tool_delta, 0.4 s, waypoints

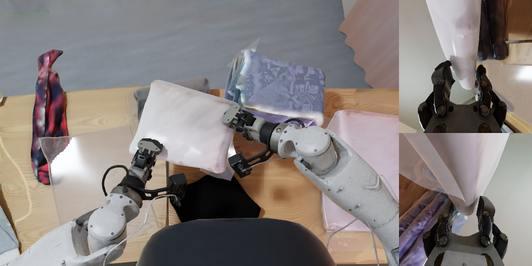R 86 815 289, -70 54 46, -46 -84 29, 56. L -124 813 203, 28 49 83, -15 87 -47, 54. Camera 1051, 0 95 30, 100 0 0

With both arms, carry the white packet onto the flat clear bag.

R628533596500500500462 L369569433499501502463
